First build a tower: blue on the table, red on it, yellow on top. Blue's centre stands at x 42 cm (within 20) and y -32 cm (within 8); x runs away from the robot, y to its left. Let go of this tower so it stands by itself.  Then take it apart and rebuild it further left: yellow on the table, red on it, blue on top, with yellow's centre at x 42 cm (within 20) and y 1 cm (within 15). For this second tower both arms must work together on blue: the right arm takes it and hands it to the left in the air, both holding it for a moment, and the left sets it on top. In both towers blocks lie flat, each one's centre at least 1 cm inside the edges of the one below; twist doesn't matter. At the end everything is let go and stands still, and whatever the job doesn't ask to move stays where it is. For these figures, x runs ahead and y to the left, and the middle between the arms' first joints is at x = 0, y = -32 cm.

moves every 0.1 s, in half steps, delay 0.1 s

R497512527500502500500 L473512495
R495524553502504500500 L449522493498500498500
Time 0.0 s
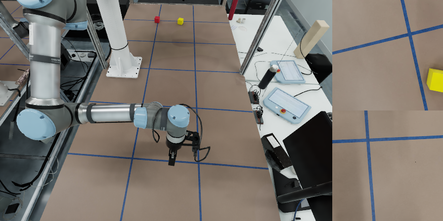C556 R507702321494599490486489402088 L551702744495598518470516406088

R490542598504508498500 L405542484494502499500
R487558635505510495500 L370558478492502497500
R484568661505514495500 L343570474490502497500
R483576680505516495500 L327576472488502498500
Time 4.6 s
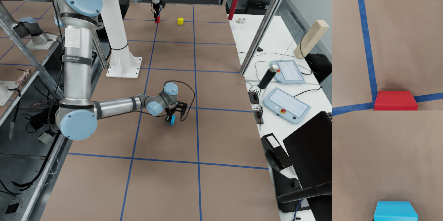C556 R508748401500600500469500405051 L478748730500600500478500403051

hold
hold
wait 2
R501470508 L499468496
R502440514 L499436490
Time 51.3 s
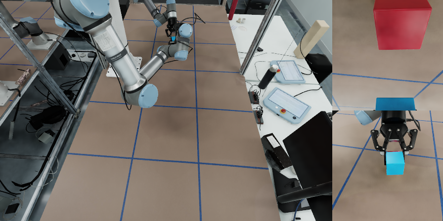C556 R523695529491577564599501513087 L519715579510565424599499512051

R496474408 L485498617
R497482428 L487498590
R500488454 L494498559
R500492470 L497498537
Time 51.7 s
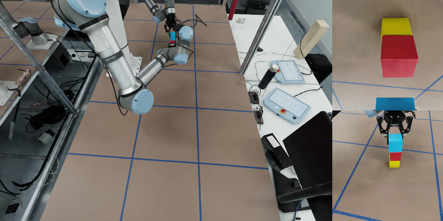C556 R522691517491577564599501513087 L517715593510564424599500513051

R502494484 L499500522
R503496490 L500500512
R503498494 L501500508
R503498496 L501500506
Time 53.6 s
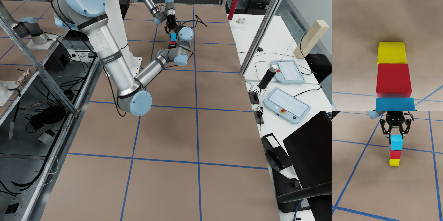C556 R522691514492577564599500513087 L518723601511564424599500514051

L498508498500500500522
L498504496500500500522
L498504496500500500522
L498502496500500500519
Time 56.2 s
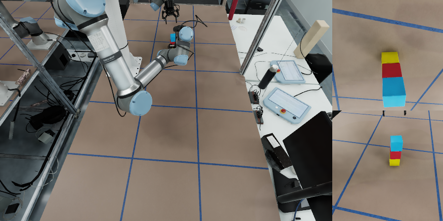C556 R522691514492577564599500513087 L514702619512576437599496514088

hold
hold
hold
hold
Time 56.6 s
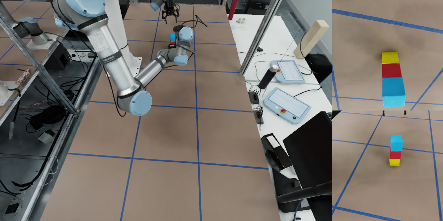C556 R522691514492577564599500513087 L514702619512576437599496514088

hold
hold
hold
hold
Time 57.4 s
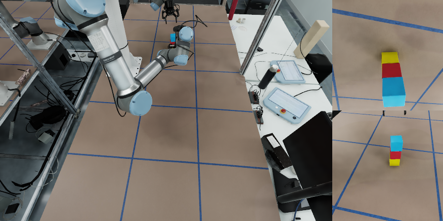C556 R522691514492577564599500513087 L514702619512576437599496514088

done
